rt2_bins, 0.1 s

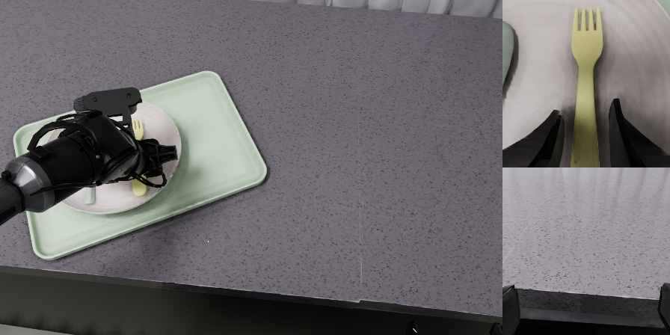R 176 -274 45, 94 11 -31, 11 -99 -2, 100. L 379 194 32, 46 14 -88, 30 -95 0, 37. Camera 14 -38 645, 53 7 -85, 13 -99 0

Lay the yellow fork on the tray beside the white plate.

0 128 128 128 128 128 128 0 128 128 128 128 128 128 169
